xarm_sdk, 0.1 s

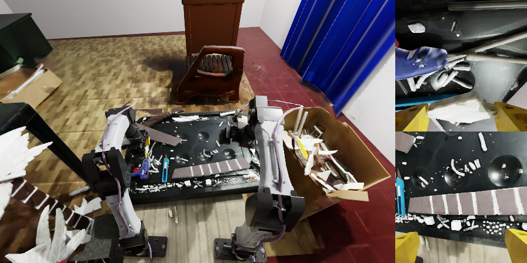R 338 -161 206, 27 37 -89, 10 -93 -35, 77. L 378 235 84, 1 -21 -98, 100 2 1, 55. Camera -58 -45 754, 64 3 -77, 3 -100 -2
right.set_servo_cartesian([337.9, -161.1, 205.5, -158.3, -17.0, -0.3])
right.set_gripper_position(697)
left.set_servo_cartesian([377.6, 234.5, 84.5, 179.5, 12.2, 91.2])
left.set_gripper_position(494)

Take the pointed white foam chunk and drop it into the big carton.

right.set_servo_cartesian([351.2, -79.4, 189.8, -138.8, -3.1, -0.7])
right.set_gripper_position(630)
left.set_servo_cartesian([381.0, 153.5, 102.6, 176.9, 25.0, 91.9])
left.set_gripper_position(452)
